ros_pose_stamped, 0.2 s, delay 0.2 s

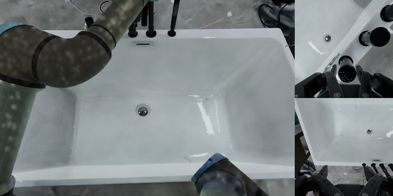R 376 -376 977, 48 -2 -88, 0 100 -2, 88. L 820 50 634, -5 -5 -100, 78 63 -7, 50. Camera 73 7 1309, 45 -3 -89, -3 -100 1
right_pose: {position: {x: 0.3760, y: -0.3765, z: 0.9773}, orientation: {x: -0.001, y: 0.969, z: -0.013, w: 0.246}}
right_gripper: {position: 0.0876}
left_pose: {position: {x: 0.8195, y: 0.0502, z: 0.6336}, orientation: {x: -0.431, y: -0.902, z: 0.032, w: 0.012}}
left_gripper: {position: 0.0501}

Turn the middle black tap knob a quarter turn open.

left_pose: {position: {x: 0.8210, y: 0.0546, z: 0.6575}, orientation: {x: -0.438, y: -0.898, z: 0.031, w: 0.012}}
left_gripper: {position: 0.0659}
